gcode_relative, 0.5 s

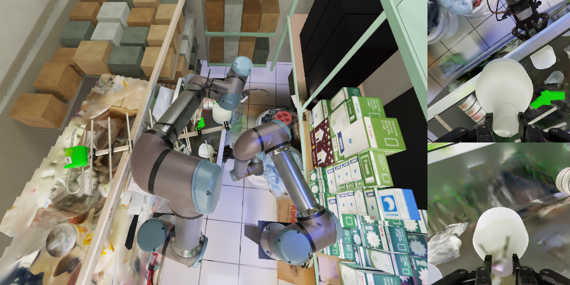R 480 58 51, 8 92 -38, 93 -21 -29, 28. L 649 25 414, 17 25 -95, -76 65 3, 34. Camera 72 1 1226, 38 6 -92, 7 -100 -4

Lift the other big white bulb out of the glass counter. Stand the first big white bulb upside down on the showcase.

T1 G91 G1 X0.0 Y-2.6 Z2.7 A0.0 B0.0 C0.0 S0.2
T2 G91 G1 X0.2 Y-0.3 Z5.3 A0.0 B0.0 C0.0 S0.0
